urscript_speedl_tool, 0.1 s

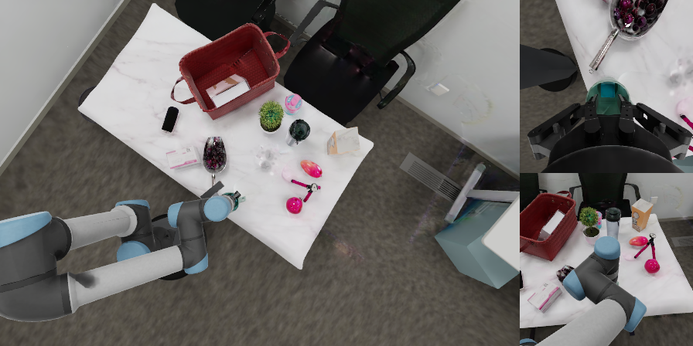R -126 1040 -78, 0 100 0, 77 0 64, 39. Camera 1154, 1 100 4, 100 -1 0

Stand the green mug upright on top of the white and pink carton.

speedl(in_tool([-0.001, 0.000, -0.084, 0.00, 0.00, 0.00]), a=5)
rq_move(170)
